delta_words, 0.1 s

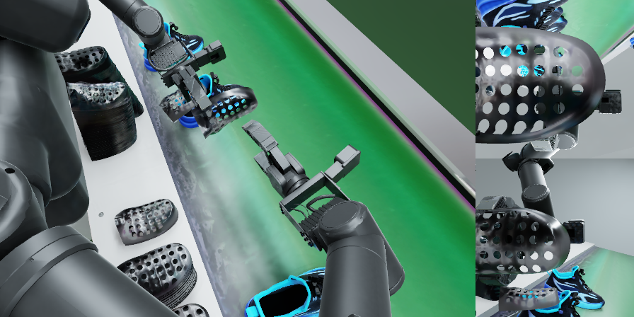R 25 539 447, -53 8 84, 25 97 6, 108. L -53 557 511, 50 5 -86, -19 -97 -17, 87. Camera 793, 0 81 59, 100 0 0

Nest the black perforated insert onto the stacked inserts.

R left 4 down 3 away 6 tipaway 1 ccw 1 L up 3 near 8 tipnear 1 tipright 1 close 27
